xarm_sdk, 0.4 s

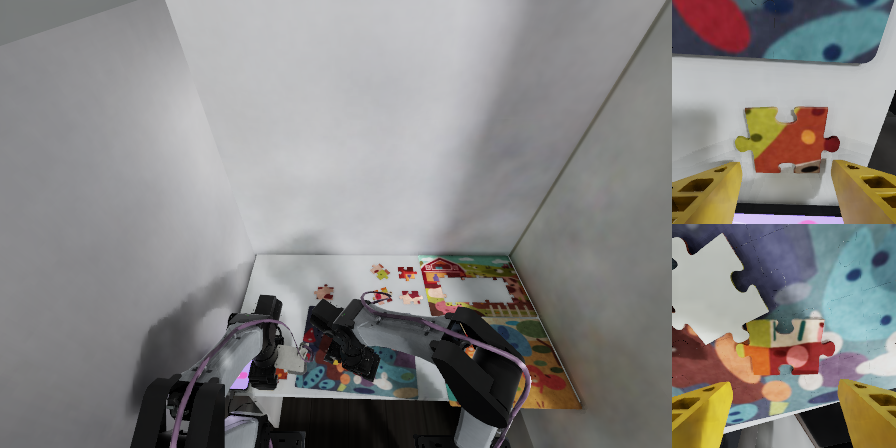R 175 16 34, 0 0 -100, -38 -93 0, 72. L 174 225 18, 3 4 -100, -100 0 -3, 60. Camera -97 28 821, 71 4 -71, 3 -100 -3
right.set_servo_cartesian([175.4, 15.7, 33.8, 179.9, 0.2, -22.1])
right.set_gripper_position(646)
left.set_servo_cartesian([173.8, 225.5, 17.6, -178.1, 2.1, -89.8])
left.set_gripper_position(541)

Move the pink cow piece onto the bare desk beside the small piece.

right.set_servo_cartesian([176.4, 14.8, 6.7, 179.9, -0.9, -23.1])
right.set_gripper_position(647)
left.set_servo_cartesian([173.8, 225.5, 17.6, -178.2, 2.1, -89.9])
left.set_gripper_position(545)
